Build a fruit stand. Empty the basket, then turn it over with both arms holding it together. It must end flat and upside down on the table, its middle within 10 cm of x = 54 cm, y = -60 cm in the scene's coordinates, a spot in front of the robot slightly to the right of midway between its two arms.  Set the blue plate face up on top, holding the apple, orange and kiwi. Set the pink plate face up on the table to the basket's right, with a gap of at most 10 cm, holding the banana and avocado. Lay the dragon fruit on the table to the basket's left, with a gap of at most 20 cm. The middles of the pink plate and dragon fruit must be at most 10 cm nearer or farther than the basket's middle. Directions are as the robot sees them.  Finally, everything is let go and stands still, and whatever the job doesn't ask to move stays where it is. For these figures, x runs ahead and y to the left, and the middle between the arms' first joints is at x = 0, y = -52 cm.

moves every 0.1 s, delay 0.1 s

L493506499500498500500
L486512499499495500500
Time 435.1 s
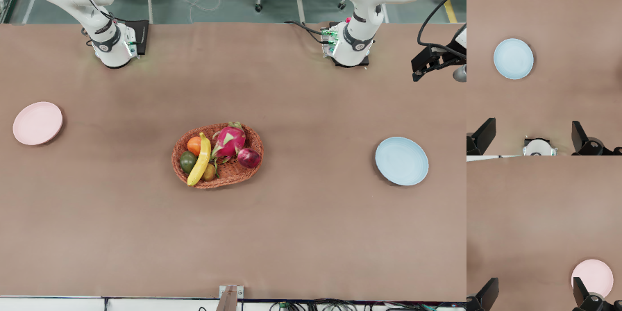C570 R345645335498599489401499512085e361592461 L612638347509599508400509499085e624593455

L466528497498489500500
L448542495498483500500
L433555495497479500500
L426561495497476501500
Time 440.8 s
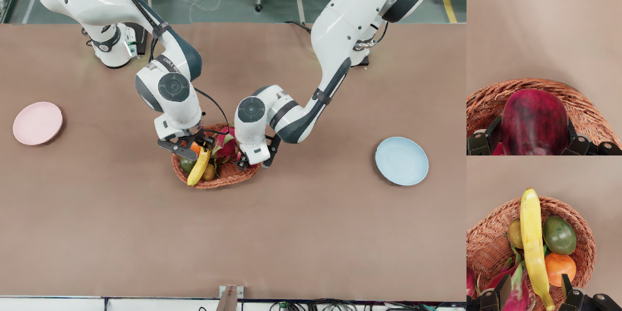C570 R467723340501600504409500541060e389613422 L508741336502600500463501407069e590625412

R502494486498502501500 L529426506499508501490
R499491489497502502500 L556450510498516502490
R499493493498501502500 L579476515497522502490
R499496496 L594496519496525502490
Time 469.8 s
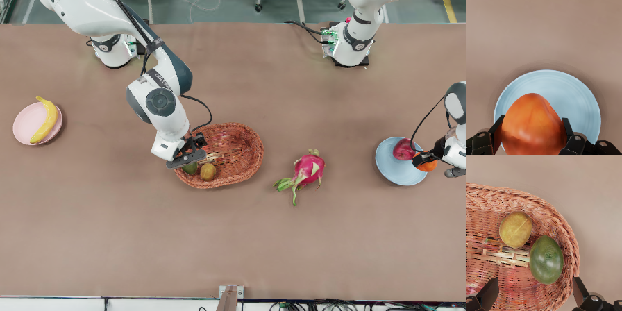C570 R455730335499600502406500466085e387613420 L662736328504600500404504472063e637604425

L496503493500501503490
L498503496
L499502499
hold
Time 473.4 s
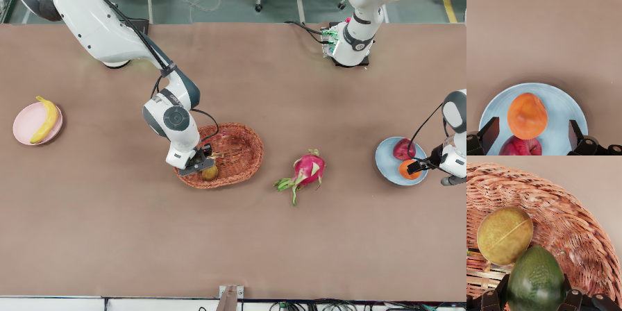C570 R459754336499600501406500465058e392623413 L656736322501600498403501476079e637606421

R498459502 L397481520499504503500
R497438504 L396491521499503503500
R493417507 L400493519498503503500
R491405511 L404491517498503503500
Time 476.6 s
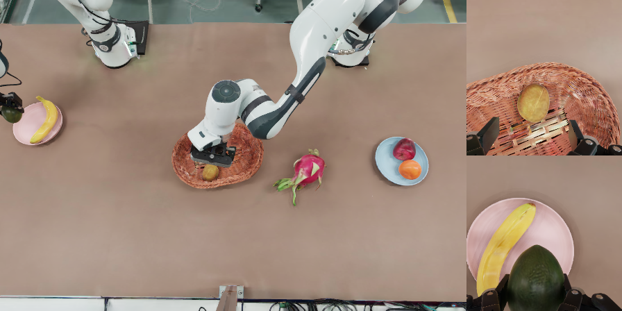C570 R283736383497600503403497476058e347596450 L475733330483597482402485513079e579636411

R510502497498499497490 L499500503
R509501498498499497490
R508501500498499497490
R506501501
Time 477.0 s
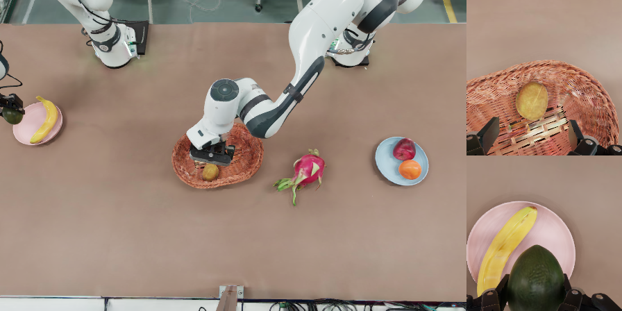C570 R284737381498600502403498475058e347596449 L474733331483597482402485513079e578636412

R504501503
R503501504
R502501504
R501500503
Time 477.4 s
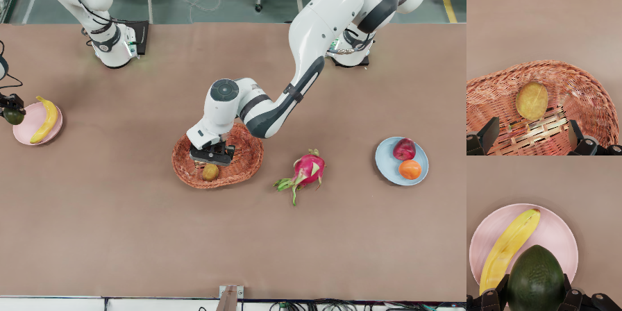C570 R285737381499600502403500475058e347596449 L474733331483597482402485513079e578636412

R500499502
R500498501
R500498501
hold
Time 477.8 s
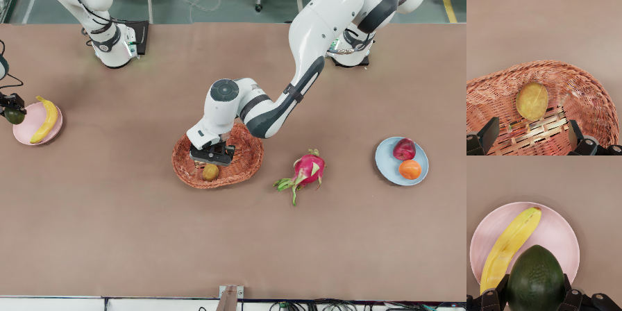C570 R285738382500600502403500475058e347596449 L474733331483597482402485513079e578636412

hold
R501498500
R501498500
R501498500
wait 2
R500506500 L502504500
R500513499 L503508499
R500531500 L503521497
R499547500 L503533494
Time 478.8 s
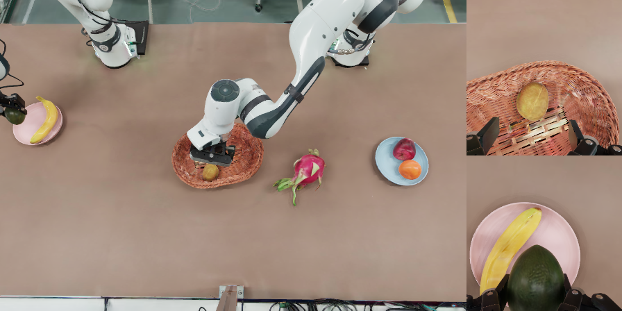C570 R286739382500600500403500475058e346597447 L475734331483597483402485512079e578637411

R497556500 L498548491
R495559499 L491559488
R494546498503500500490 L487558485
R493531497 L483553483497501502500
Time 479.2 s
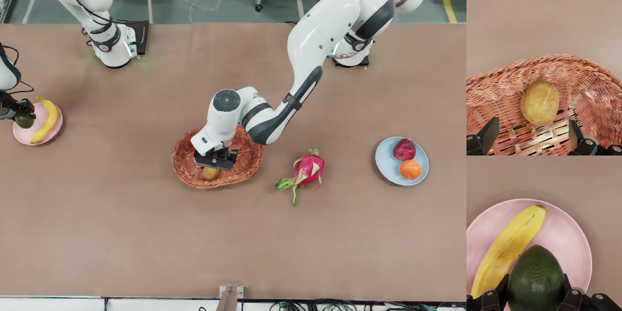C570 R287750383500600499403500475058e344599442 L477745331484598485402486512079e577641409

R492517495 L484535484496501502500
R491508493 L486520486496501501500
R492506493 L488508489496502501500
R493506494 L490501490496502501500
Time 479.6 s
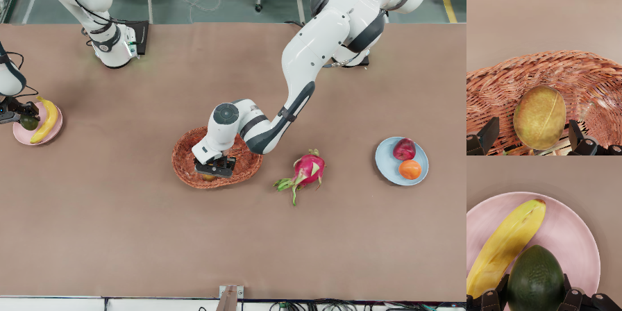C570 R287754383500600500403500475058e342601437 L474756329483597485402485512079e575649407

R495508495501499500517 L492501491496502500500
R497508497502499500517 L494503492497502500500
R498507499502500500517 L494505494
R499505500501500500514 L495506496
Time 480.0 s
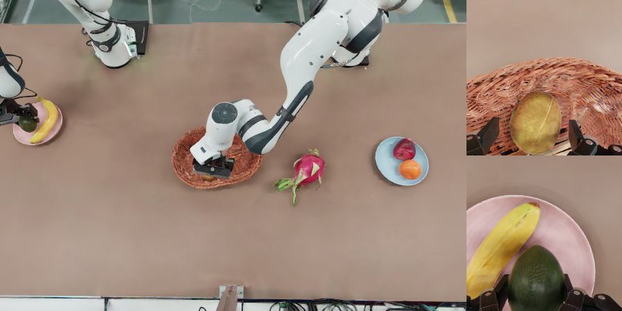C570 R285755382499600501403500475068e341602436 L474755327483597483402485512079e574650407

R500493500 L497505498499501500460
R501482501 L498503498500500501460
R502458501 L500500499500500501460
R503435503 L501497500500500501460
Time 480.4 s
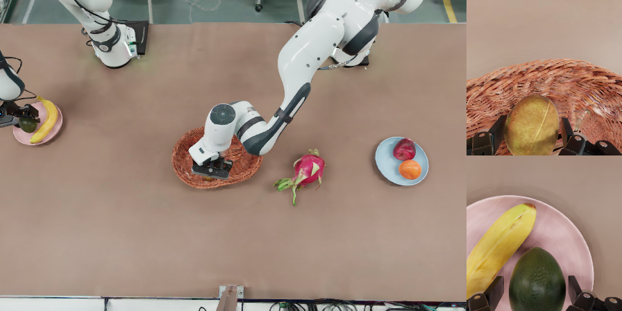C570 R284755380500600502403500474075e342602437 L472757326483597482402485514054e573653407

R504412505 L501497501500500500460
R506398507 L502497502501500500460
R508420508 L502489502501500500460
R509448510 L502481502
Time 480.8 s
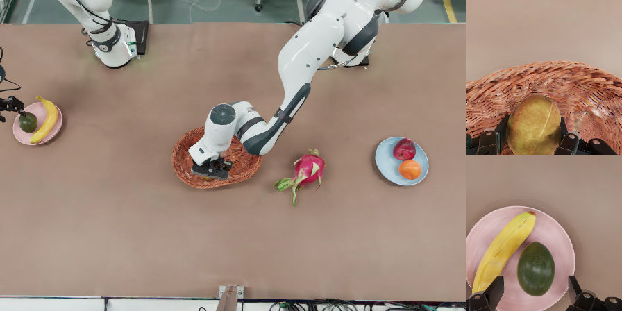C570 R283732379501600501404501474075e346597447 L472756326483597481402485514054e573653407

R508477512 L503459502
R506495513502501502500 L504438504
R506502513503501502500 L506420507
R505501512502501502500 L508410511503500498490
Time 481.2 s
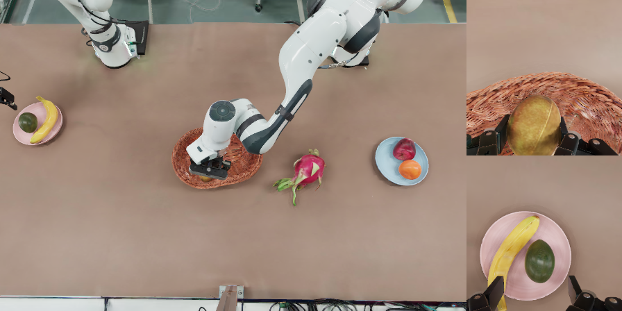C570 R284727379501600500404501474075e349594454 L471745323482596479402484514054e574648408

R504499509501501502500 L530420515504504497490
R503496505 L552434518505508496490
R502494502 L579460521505512495490
R501493500 L600480526506515494490
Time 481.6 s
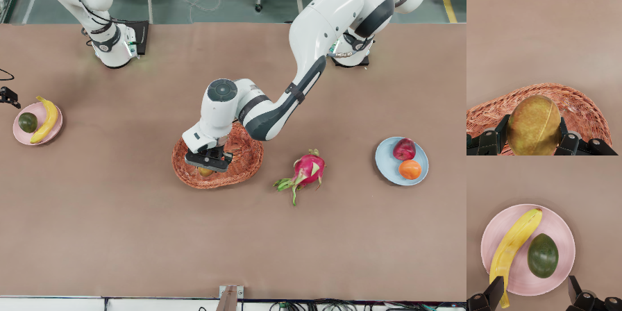C570 R285728382500600502403501474075e350594455 L478722321483596478403488521054e581635411

R501495500 L611492531506517493490
R500497500 L614495536505518494490
L613496538504518494490
L611495540504518494490
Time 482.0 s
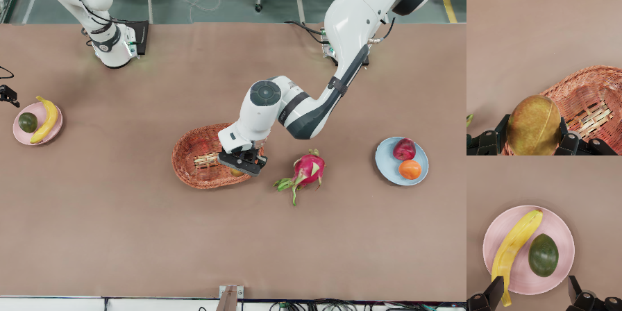C570 R286726382500600501403500474075e351594457 L508720320487598483408494539054e596619413

R499502499 L609496540503518494490
R499502499 L607497539503518495490
R499502499 L606500538503518495490
R499502499 L605502537503518495490
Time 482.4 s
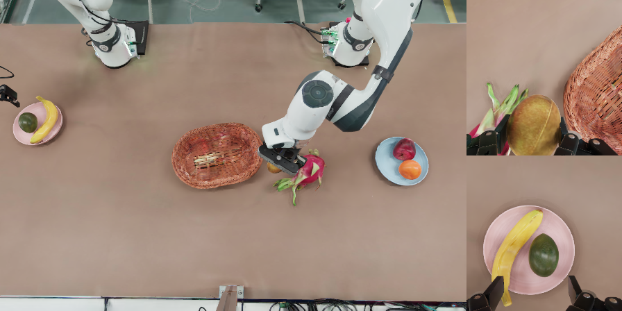C570 R286726382500600501403500474075e351594458 L539720323490599487418499557054e610608420

R499502499 L604505535502517495490
R499502499 L601507534502517496490
R499502499 L599510534502517496490
R499502499 L598512533502517496490
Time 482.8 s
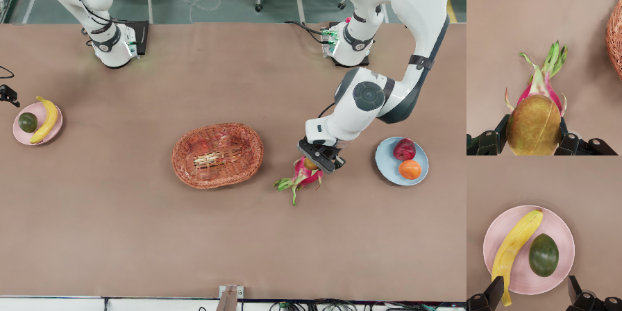C570 R286726382500600501403500474075e351594458 L570723326493599490431502572054e619602427

R499502499 L598514532502517496490
R499502499 L597515531503517496490
R499502499 L596517530503516497490
R499502499 L593518529503516497490
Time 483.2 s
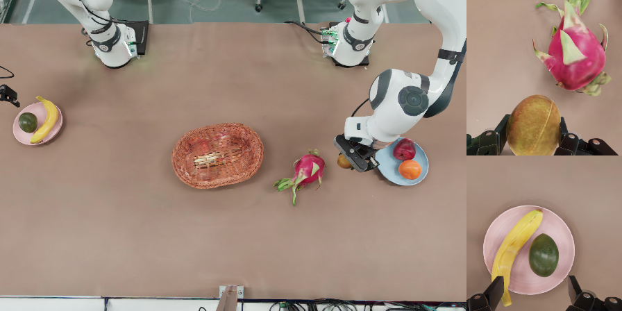C570 R286726382500600501403500474075e351594457 L601729328497600494447504585054e625600430

R499502499 L591519529503516498490
R499501499 L590520528503517498490
L588522527503517498490
L588525524503517498490
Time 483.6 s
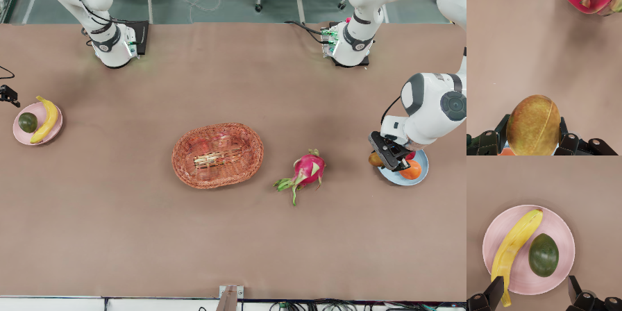C570 R286727382500600501403500474075e350594457 L631734331499600496464503593054e631601430

L558521520502511499490
L530516516502506499490
L506510512501503499490
L495505510
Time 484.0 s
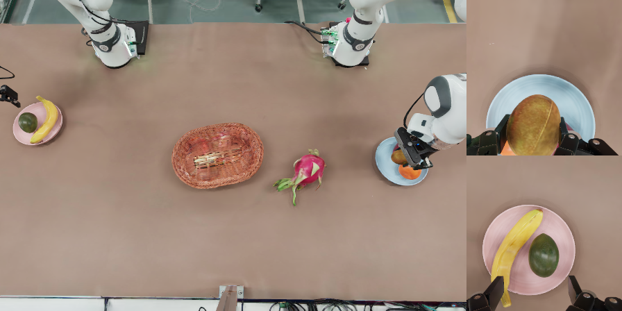C570 R286727382500600501403500474075e350594457 L647739333500600497472502596054e636602429

L495502510
L497502511
L498502511
L499501510
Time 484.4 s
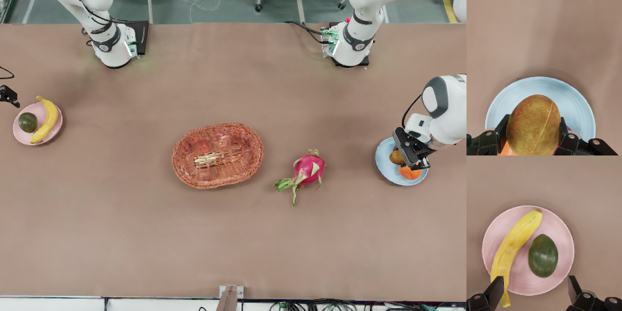C570 R285727381499600501403500474075e350594457 L645739334500600498474502597054e636602428

L500499507
L501497505
L501495503
L502495502
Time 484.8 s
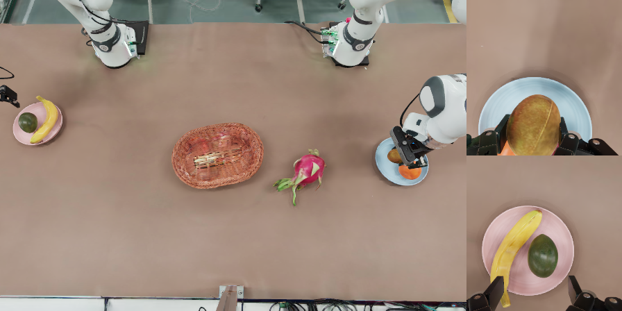C570 R285727381499600501403500474075e350594457 L645741335500600498475502597054e636602429

L501495502
L501497502
hold
hold
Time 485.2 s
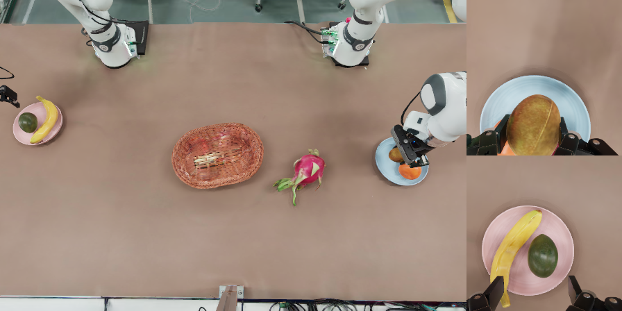C570 R285727381499600501403500474075e350594457 L645739336501600498474503596054e635601430

hold
hold
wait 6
R508501497501500499470 L500509499
R516502493501500497470 L499517500
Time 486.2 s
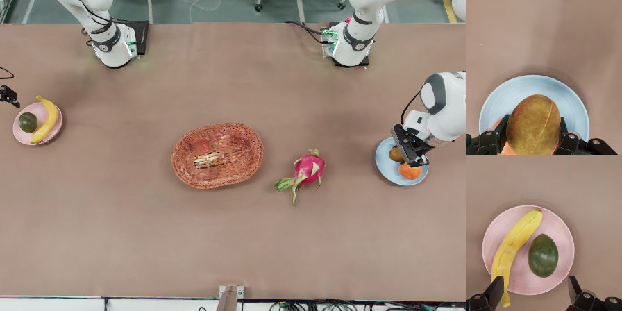C570 R286727381500600501403500474075e351594457 L645739336501600498474502596054e635601430

R538504482503500493471 L499534500
R557506473504500490486 L499551498
R575508463504500486500 L499558496
R584509457504500485500 L500559495
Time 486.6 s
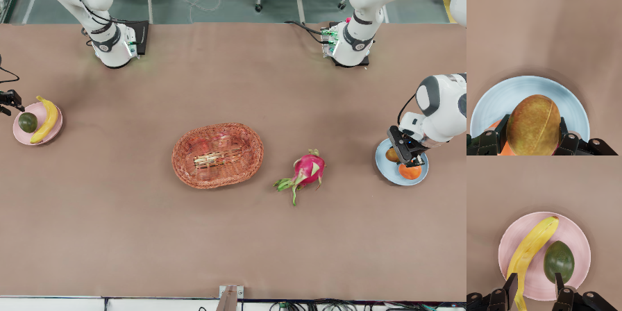C570 R299728377507600506404509474045e352594454 L645747338501600498474502596054e637603426

R586510456504500484500 L501544494
R586510457504500484500 L502527493
R585510459504500484500 L503512491
R585510460504500484500 L503504489
